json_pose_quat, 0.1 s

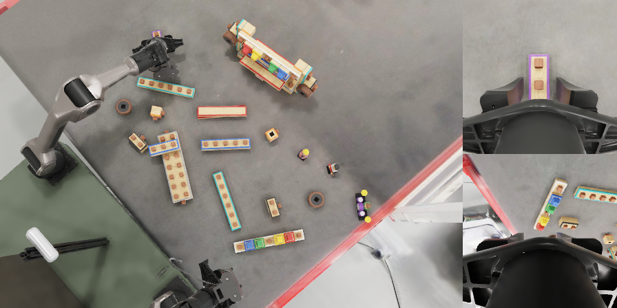R 197 -348 213, 55 -12 -83, 23 97 1, 44. L 520 368 20, 25 43 -87, 87 -50 0, 50. Camera 304 -226 1498, 10 10 -99, 74 -68 0
{"right": {"position": [0.197, -0.348, 0.213], "rotation": [0.293, 0.114, 0.949, -0.030], "gripper": 0.044}, "left": {"position": [0.520, 0.368, 0.020], "rotation": [0.131, -0.837, -0.483, -0.222], "gripper": 0.050}}

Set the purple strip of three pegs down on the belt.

{"right": {"position": [0.196, -0.348, 0.213], "gripper": 0.045}, "left": {"position": [0.520, 0.368, 0.017], "rotation": [0.131, -0.837, -0.482, -0.223]}}
